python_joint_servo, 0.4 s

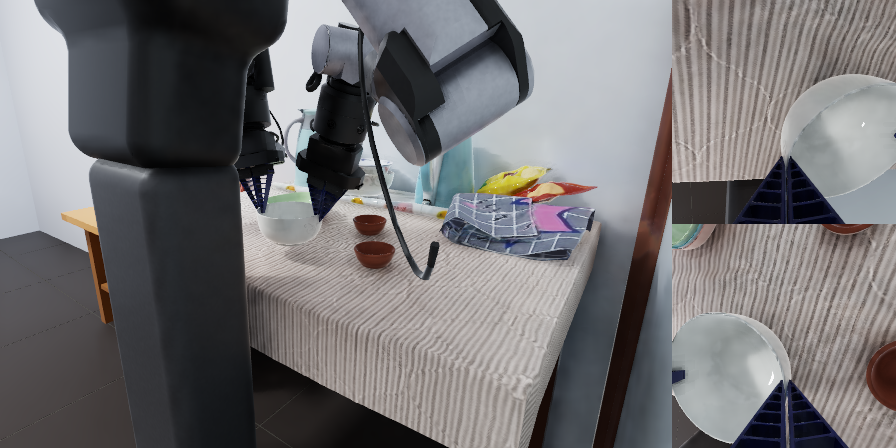R joints -13 -39 38 -138 -39 90 -44, 199 -77 82, 13 35 -93, 29 -91 -30, 5. L joints -31 40 -52 -132 51 91 -5, 164 41 83, -7 -27 -96, 30 -92 24, 4. Camera -359 -537 294, 76 58 -30, 61 -80 0
right.servo_j([-0.234, -0.688, 0.670, -2.401, -0.682, 1.564, -0.775])
right.gripper.move(0.005)
left.servo_j([-0.543, 0.695, -0.912, -2.302, 0.891, 1.588, -0.096])
left.gripper.move(0.004)

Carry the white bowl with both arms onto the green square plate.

right.servo_j([-0.367, -0.658, 0.636, -2.439, -0.771, 1.683, -0.682])
right.gripper.move(0.000)
left.servo_j([-0.643, 0.772, -0.851, -2.357, 1.037, 1.607, -0.145])
left.gripper.move(0.000)
